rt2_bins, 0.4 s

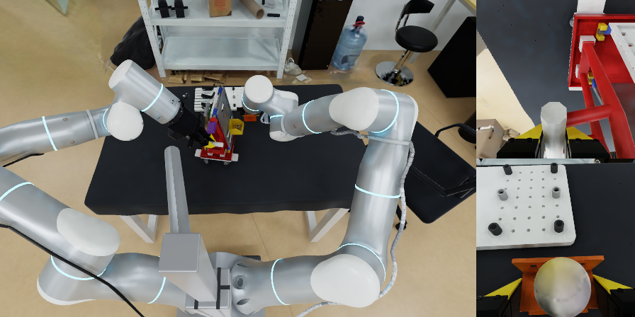R 746 -109 36, 50 3 -86, 5 -100 0, 60. L 447 46 200, -8 -64 -77, 99 -12 0, 16. Camera -115 -42 965, 55 -1 -84, 1 -100 2

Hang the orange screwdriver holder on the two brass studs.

0 128 127 151 128 128 128 201 128 128 128 128 128 128 255
